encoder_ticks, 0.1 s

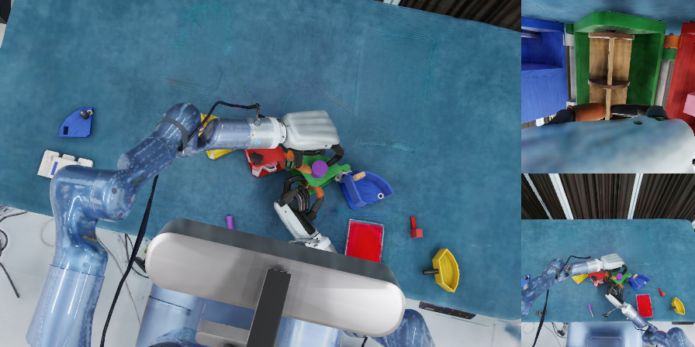R joints 40 -123 -4 -40 -96 80 252, 416 -73 95, 96 -28 -1, 28 96 -5, 3, tips 5 105 99, -7 112 129, -13 79 74, -29 85 66, -47 88 59. L joints -88 -92 11 -46 106 46 -70, 428 -76 163, -55 -34 -76, 51 -86 1, 32, tips -2 100 115, 15 131 135, 23 76 92, 36 81 76, 55 87 71. Camera 216 -5 1103, 18 4 -98, 23 -97 0
2502,647,2008,1588,951,2958,4919,3,5,105,99,-7,112,129,-13,79,74,-29,85,66,-47,88,59,1042,999,2171,1521,3250,2572,1254,32,-2,100,115,15,131,135,23,76,92,36,81,76,55,87,71

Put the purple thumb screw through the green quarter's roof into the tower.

2502,647,2008,1588,951,2958,4919,0,5,105,100,-7,113,129,-13,79,74,-29,85,66,-47,88,59,1046,994,2173,1528,3251,2574,1252,0,-2,100,115,15,130,135,23,76,91,36,81,76,55,87,71
